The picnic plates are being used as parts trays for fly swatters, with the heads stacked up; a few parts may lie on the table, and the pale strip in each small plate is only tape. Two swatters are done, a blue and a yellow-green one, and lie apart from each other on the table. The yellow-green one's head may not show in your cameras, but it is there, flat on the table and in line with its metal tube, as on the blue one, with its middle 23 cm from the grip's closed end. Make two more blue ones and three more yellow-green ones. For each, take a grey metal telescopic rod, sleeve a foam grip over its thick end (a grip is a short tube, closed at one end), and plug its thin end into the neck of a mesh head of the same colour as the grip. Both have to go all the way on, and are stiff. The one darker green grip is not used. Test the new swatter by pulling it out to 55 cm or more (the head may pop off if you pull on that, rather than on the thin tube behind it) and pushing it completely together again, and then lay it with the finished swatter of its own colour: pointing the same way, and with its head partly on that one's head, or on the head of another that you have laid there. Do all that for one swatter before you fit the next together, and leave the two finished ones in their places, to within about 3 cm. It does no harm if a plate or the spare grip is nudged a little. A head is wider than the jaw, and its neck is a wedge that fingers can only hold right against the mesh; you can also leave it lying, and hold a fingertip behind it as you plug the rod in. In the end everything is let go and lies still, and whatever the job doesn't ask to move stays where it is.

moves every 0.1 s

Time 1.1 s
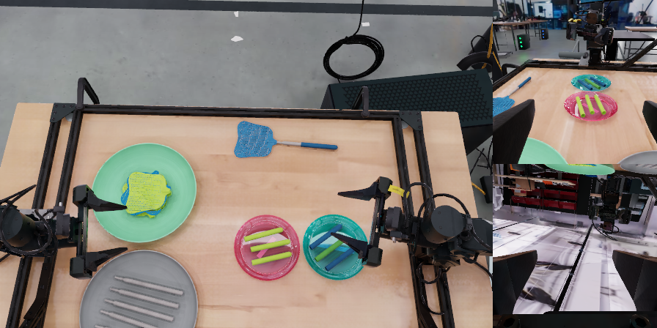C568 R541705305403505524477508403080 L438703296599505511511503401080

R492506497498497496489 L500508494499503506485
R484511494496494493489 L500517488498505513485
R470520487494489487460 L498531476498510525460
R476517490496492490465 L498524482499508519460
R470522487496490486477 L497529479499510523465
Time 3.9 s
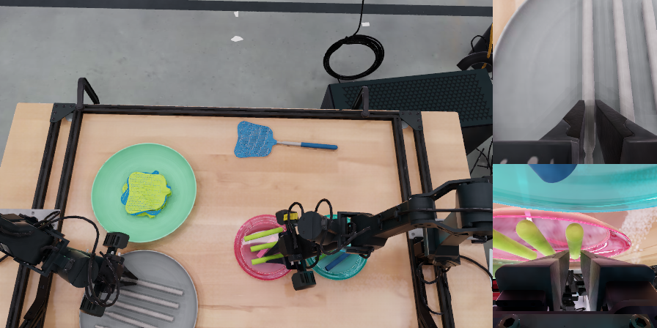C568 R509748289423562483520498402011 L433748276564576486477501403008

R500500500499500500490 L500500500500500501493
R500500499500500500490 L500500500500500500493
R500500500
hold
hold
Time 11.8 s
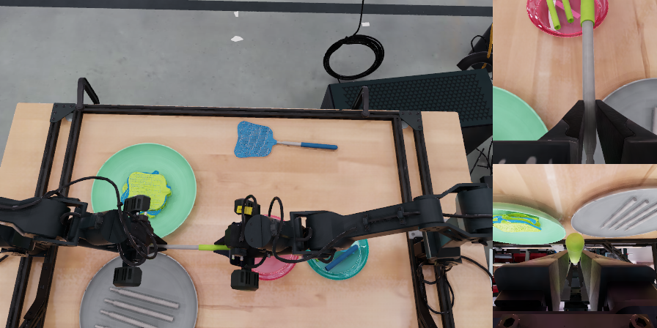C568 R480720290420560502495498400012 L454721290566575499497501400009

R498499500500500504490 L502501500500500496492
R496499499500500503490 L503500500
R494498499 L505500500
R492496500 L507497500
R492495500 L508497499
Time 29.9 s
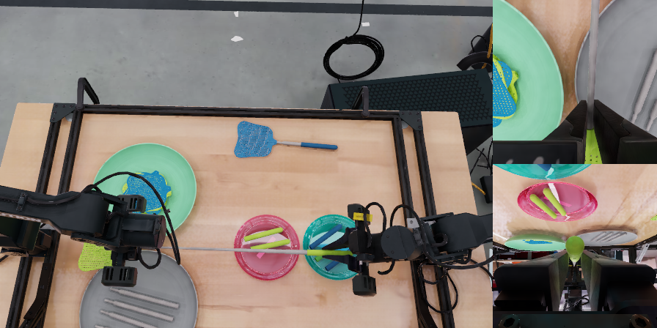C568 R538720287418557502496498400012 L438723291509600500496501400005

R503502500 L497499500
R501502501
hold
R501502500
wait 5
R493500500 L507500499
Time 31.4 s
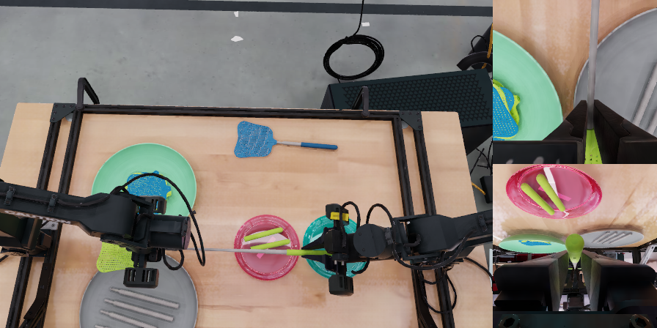C568 R525722288419559502496497400012 L451723290507600500496501400005

R461497501 L538498500
R461497500 L538497500
R462497500 L538497499
R463497500 L538497500
R470497500 L530498500
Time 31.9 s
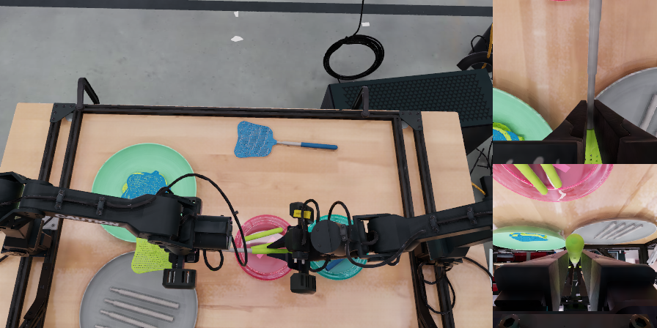C568 R507721289419559502496497400012 L468723289506600500496500400005

R477497500 L523498500
R487498500 L513495500500500499515
R493498500 L507491500500500499515
R500499500 L497482500500500498511
R503498500 L490474501500500498500
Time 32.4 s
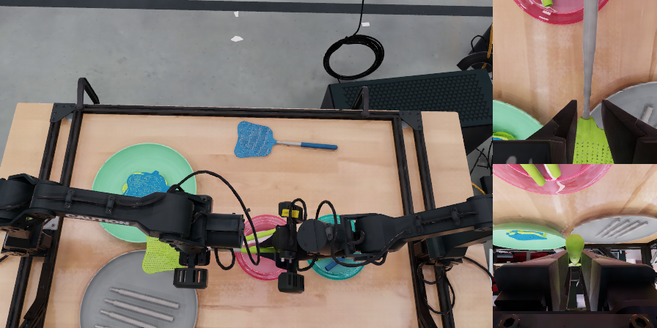C568 R503722289420559502495497400012 L472718289508600500496500400018

R510498500 L473481501500500494500
R515499499 L459491502500500490500
R518500499 L450503501500500489492
R519499500 L450505501500500489492
R514498500 L464518501500500492495
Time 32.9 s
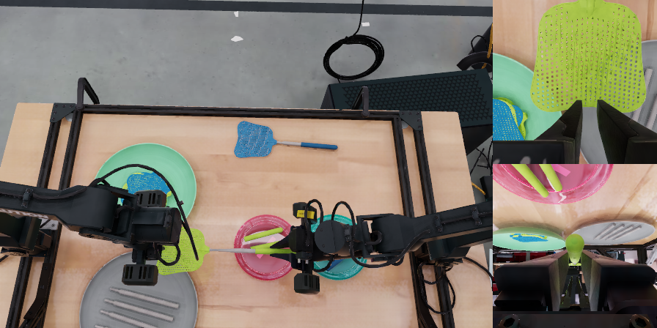C568 R511722288419559502496497400012 L452715290524597500496501400011

R508499499 L477529500500500495500
R499498499 L494529500
R493498500 L505523500
R488498501 L513511500
R485497500 L514504500
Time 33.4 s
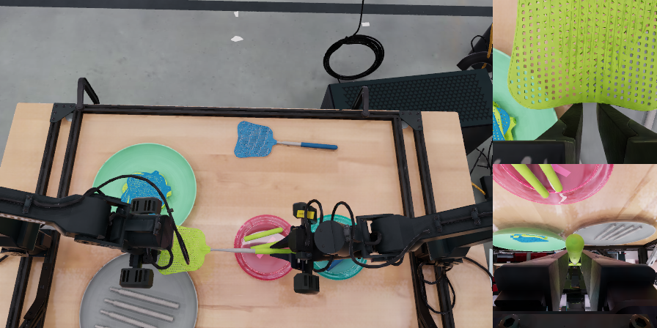C568 R509722289420560502496497400012 L451725290527596499496501400011

R486497500 L513499500
R487496500 L512499500
R489497500 L510499500
R490497500 L509500501
R493497500 L507499501
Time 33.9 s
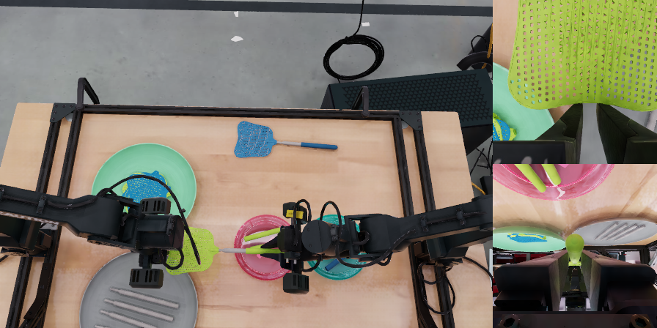C568 R505722289420560502496497400012 L454726290526597500496501400011

R494496500 L506499500
R495495500 L505498500
R496495500 L504498500
R496494500 L505497500
R496494500 L505497500
R497495500 L504497500
R497494499 L505497500
R496494499 L505497501
R496494500 L505497500
R497495500 L505497500
R497495500 L504497501
R496494500 L504498501
R497494500 L500498500
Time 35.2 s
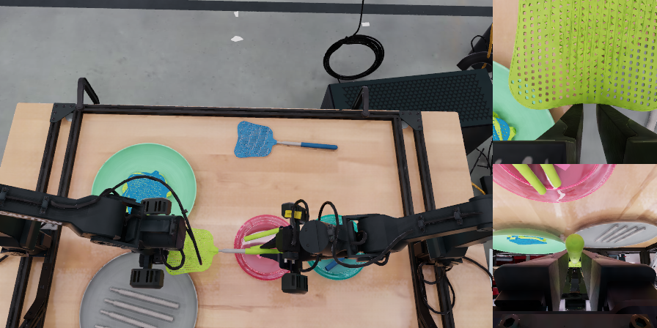C568 R505723289421561502496497400012 L454726290524597499496500400011

R498494500 L496497500
R501497492 L487500494500501495500
R504501484 L479504489500503493500
R509509468 L469512473499507486507
R512513455 L464517461498510479507
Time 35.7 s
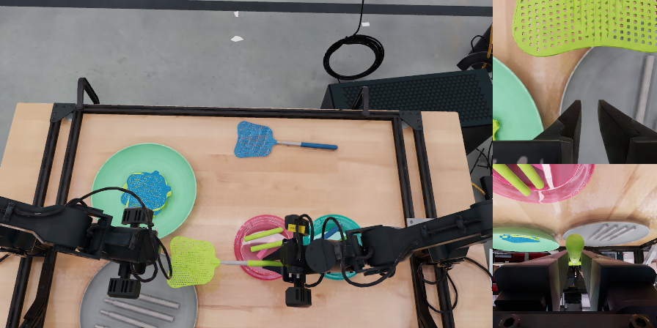C568 R506724280419559502496498400012 L445728283540591496489501401015

R514515447 L462521456497512476500
R515516447499499500490 L462522459496511477500
R517516447 L473525473497507484500
R519516448 L485527484498504490500
R520515447499500500490 L495521495499501496500
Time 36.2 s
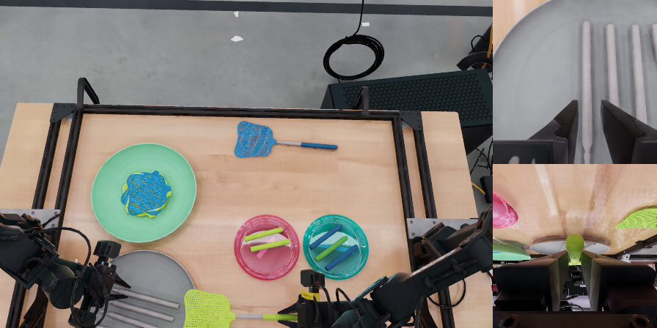C568 R515733253420559501497499400012 L431740269563576485475502403017

R521515448 L499514498
R523516449499499500490 L501506501
R523516450 L499503501
R518519462
R513523472499500500490
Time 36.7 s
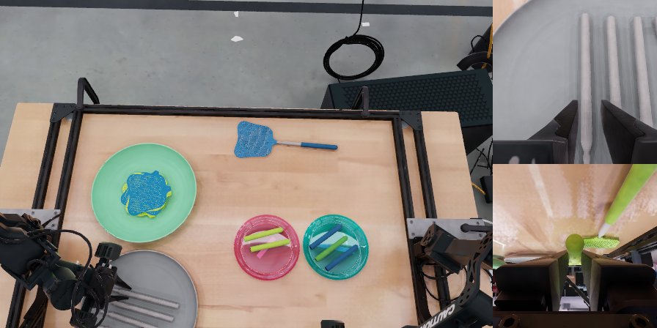C568 R525742231420560501498499400012 L431742269564575485476502403017

R506524486
R501523495
R499515500
R499507499
R500501499499500500514
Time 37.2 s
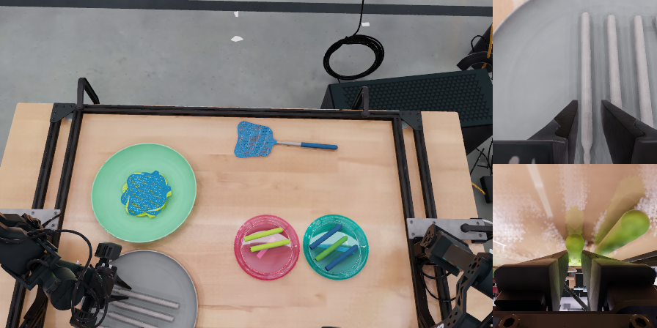C568 R525750229420559501498498400013 L431743269564576485476502403017

R500500499499500500510
R500500499500500500507
hold
R499499499
hold
